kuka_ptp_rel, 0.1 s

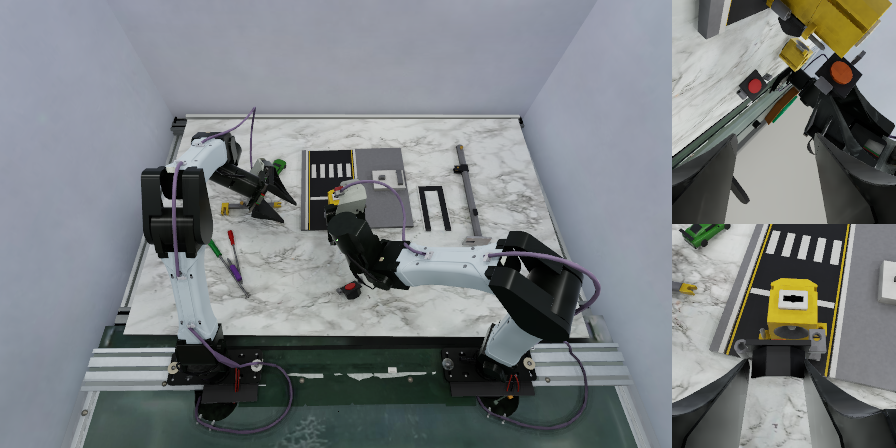R joints 59 99 53 20 42 18, 320 24 120, 91 23 -34, 24 -97 1, 38. L joints -1 126 97 -75 56 -12, 346 157 108, -14 -82 -56, 42 -56 72, 56. Camera -108 40 840, 49 -1 -87, -1 -100 0

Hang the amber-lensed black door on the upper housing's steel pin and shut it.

R: PTP_REL {A1 -0.24, A2 0.34, A3 0.52, A4 -0.21, A5 0.03, A6 -0.33}
R: GRIP(0.0)
L: PTP_REL {A1 -0.08, A2 0.10, A3 0.10, A4 -0.24, A5 -0.02, A6 0.18}
L: GRIP(56.7)
